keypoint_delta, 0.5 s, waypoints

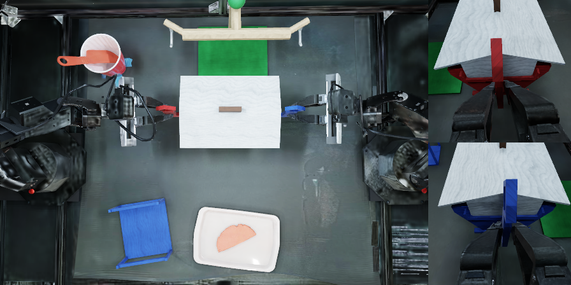R 161 760 120, -90 43 1, 0 -3 100, 8. L -125 760 121, 91 42 5, 3 4 -100, 8. Camera 900, -2 100 7, 100 2 0

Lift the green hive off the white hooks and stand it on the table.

R492520416502503501501504485 L488520410497504506498506490
